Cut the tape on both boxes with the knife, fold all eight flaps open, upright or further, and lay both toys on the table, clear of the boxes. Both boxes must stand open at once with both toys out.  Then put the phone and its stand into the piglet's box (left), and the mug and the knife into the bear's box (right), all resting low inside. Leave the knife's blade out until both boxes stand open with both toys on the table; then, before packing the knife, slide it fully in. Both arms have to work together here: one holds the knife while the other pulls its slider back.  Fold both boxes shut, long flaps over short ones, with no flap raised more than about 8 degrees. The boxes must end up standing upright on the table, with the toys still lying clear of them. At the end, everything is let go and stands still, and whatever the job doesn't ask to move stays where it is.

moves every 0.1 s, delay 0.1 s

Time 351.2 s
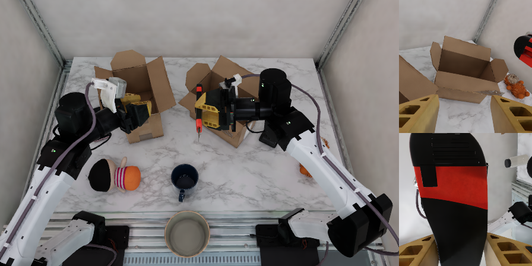C560 R499643351401512501512598482035 L468648364570517569570466437043

R499490503504501502490 L520455489522521486500
R499490503504501502490 L522467487519523488500
R499490503504501502490 L523474485518524490500
R499490504504501502490 L526481481517526492500
R499490504504501502490 L528487478516528493500
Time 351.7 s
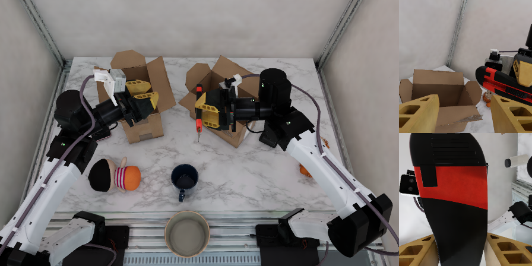C560 R499643351401512501512598482035 L475638364584493553550473418043

R499491503503501502490 L531496476514529495500
R499491503503501502490 L531502475512529497500
R499491503503501502490 L523501477510523498500
R499491503503501502490 L517502479508519499500
R499492503503501502490 L514502480507517499500
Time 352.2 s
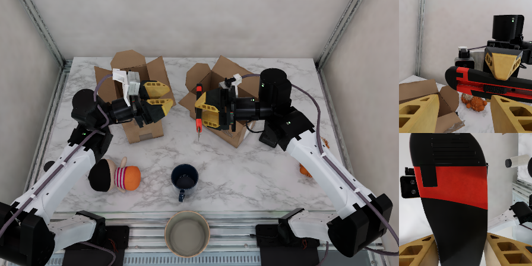C560 R499642351401512501511598482035 L486640361595484527524480405043

R500492503503501501490 L513505482505515500500
R500493503503501501490 L512508486503514501500
R500494503 L510508488502512501500
R499496503 L509506489502511501500
R499496503 L508506489501509501500
